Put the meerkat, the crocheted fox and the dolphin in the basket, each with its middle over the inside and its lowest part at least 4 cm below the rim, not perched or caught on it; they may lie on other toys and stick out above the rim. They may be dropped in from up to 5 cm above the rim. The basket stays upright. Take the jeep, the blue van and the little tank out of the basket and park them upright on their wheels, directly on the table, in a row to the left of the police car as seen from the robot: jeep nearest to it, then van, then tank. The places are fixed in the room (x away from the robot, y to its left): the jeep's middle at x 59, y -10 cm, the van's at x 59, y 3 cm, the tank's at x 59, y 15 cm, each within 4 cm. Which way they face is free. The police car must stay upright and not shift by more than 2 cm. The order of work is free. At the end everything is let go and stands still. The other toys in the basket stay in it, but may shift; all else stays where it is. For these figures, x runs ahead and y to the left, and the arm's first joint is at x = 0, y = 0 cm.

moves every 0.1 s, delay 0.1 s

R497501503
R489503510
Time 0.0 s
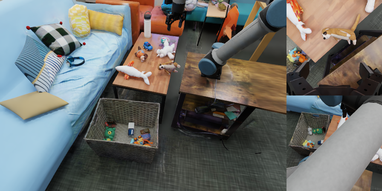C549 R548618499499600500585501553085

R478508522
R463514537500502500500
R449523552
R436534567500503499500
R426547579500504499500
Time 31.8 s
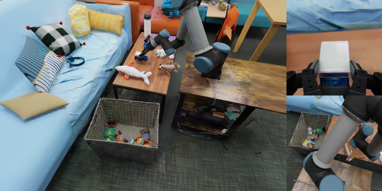C549 R491698547434574517531506595052

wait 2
R499504500
R499509500
R499514500
R499518500
R499516500
R499514500
R499510500
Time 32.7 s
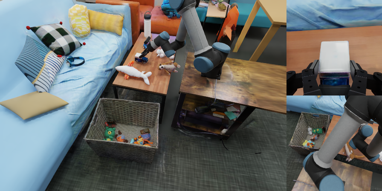C549 R491702547434574517531506595052

R499507500
R499504500500500500533
R499503501500500500533
R499501501500500500533
R499501501500500500533
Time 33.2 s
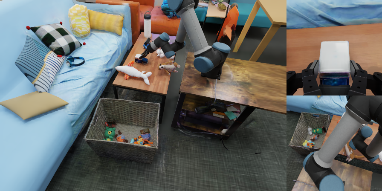C549 R491704547434574517531506595059

R499500500500500500526
R499500500500500500511
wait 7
R500489501
R501478501
R500463497499501498500
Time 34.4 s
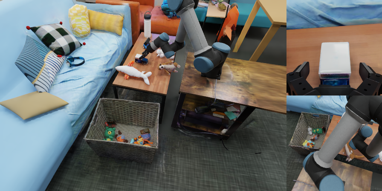C549 R491703547435574517531506595084

R499451492499501496500
R498450481497503490500
R497452472495504485500
R496459465493505482500
R496465461493505480500
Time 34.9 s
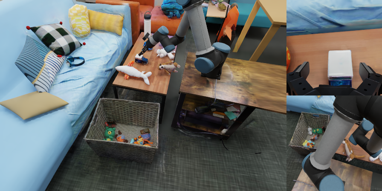C549 R490690542442580516534506594084

R496471466494504483500
R497477471495504486500
R498483480497503490500
R498488488498502494500
R499492494499501497500
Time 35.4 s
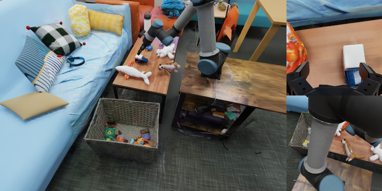C549 R490684534455589513538506592084

R499495498
R499496499
R499497500
R499497500
R499498501
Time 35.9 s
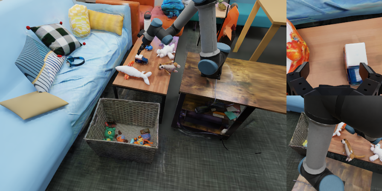C549 R490683533457590512539506592084

hold
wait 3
R499502496499500499500
R494507486496501495500
R489513469493502490500
R484519451490504484500
